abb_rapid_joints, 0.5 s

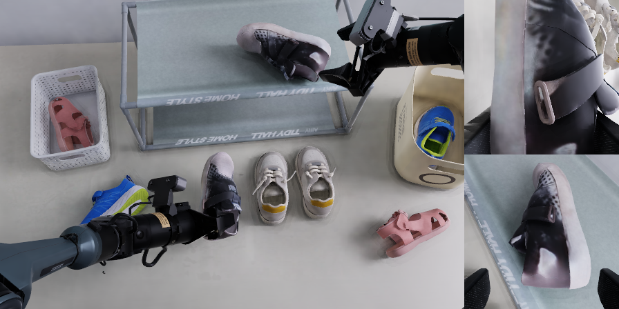R joints 0 110 -97 50 63 -84, 470 -171 281, 41 65 -64, 89 -44 13, 84. L joints -36 92 -27 56 -27 -95, 236 44 76, 33 -65 -69, -14 -75 65, 66. Camera 9 8 855, 43 0 -90, 0 -100 0
T_ROB_R: MoveAbsJ [0.4,109.8,-96.9,49.6,63.3,-84.3], vmax, fine, tool0;
T_ROB_R: g_MoveTo 83.6;
T_ROB_L: MoveAbsJ [-36.4,92.4,-27.4,56.4,-26.9,-94.8], vmax, fine, tool0;
T_ROB_L: g_MoveTo 66.3;

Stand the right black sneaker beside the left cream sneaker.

T_ROB_R: MoveAbsJ [0.2,110.8,-97.6,51.3,64.5,-85.1], vmax, fine, tool0;
T_ROB_R: g_MoveTo 84.7;
T_ROB_L: MoveAbsJ [-32.9,101.1,-33.0,55.7,-36.3,-101.5], vmax, fine, tool0;
T_ROB_L: g_MoveTo 25.5;
